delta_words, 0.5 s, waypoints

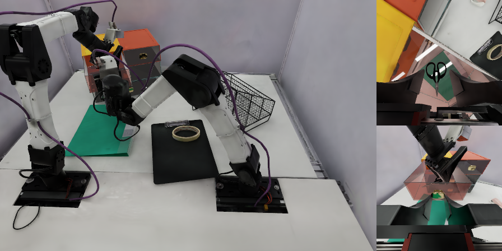R -291 444 756, -36 -9 93, 93 -1 36, 35. L -318 453 875, 40 83 39, 78 -9 -62, 70. Camera 637, 0 65 76, 100 0 0

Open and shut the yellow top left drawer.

R right 0 tipaway 0 close 34 L right 2 up 12 near 1 tipaway 1 tipright 1 close 1
